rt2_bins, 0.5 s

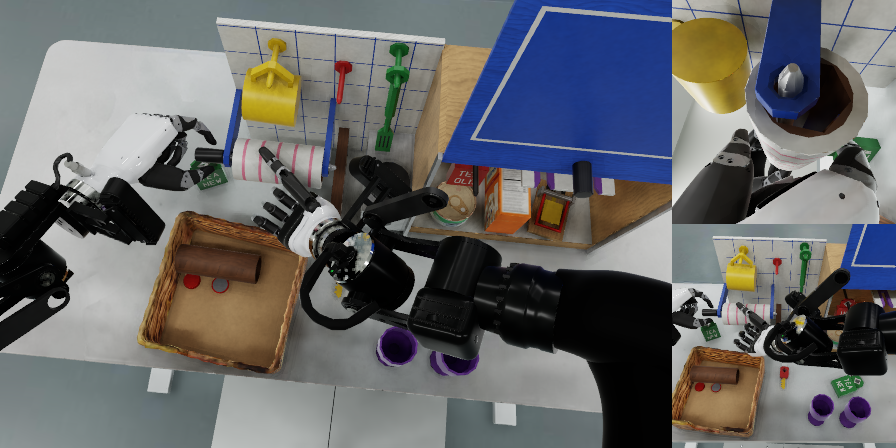R 462 122 135, 71 70 5, 10 -3 -99, 65, tips -3 126 207, 1 193 207, -19 118 166, -41 124 160, -62 131 156. L 464 203 130, 30 -72 -63, 91 3 41, 29, tips 13 119 201, 14 168 216, 27 115 170, 49 119 164, 70 124 158. Camera 176 0 757, 32 3 -95, 13 -99 1

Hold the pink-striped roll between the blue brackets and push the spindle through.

0 103 129 130 129 131 129 61 128 128 128 128 128 128 128 128 128 128 128 128 128 128 128 115 155 160 113 126 140 162 128 128 128 128 128 128 128 128 128 128 128 128 128 128 128
